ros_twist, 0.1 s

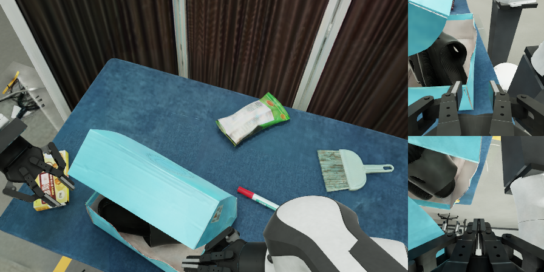R 236 70 215, -20 80 -57, -97 -25 -1, 2. L 261 392 155, -9 -80 -59, -99 10 1, 35. Camera 109 -9 859, 48 23 -84, 43 -90 0

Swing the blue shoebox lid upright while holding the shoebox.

right_twist: {linear: {x: 0.000, y: 0.000, z: 0.000}, angular: {x: 0.00, y: 0.00, z: 0.00}}
right_gripper: {position: 0.000}
left_twist: {linear: {x: 0.000, y: 0.000, z: 0.000}, angular: {x: 0.00, y: 0.00, z: 0.00}}
left_gripper: {position: 0.035}
